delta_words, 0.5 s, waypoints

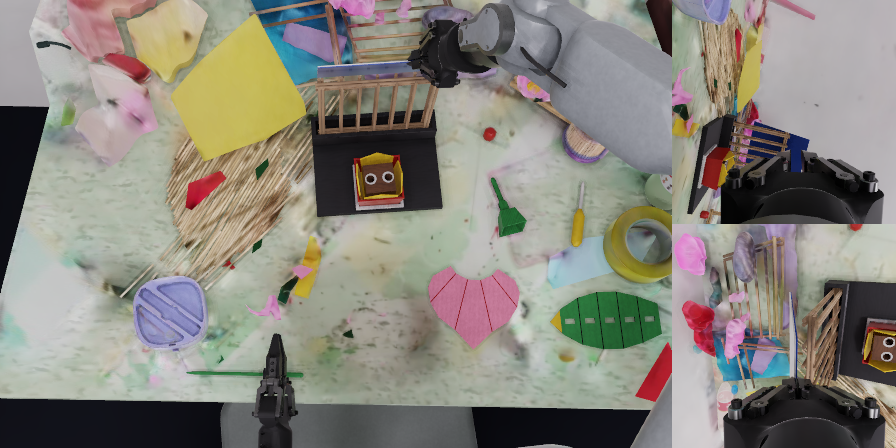R 112 1059 568, -37 86 34, 6 39 -92, 3. L -86 1147 162, 0 -7 100, -23 -97 -7, 13. Camera 1326, 0 96 28, 100 0 0

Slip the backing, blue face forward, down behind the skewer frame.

R left 4 down 12 away 16 tipnear 13 tipright 1 close 3 L right 0 tipaway 0 open 1
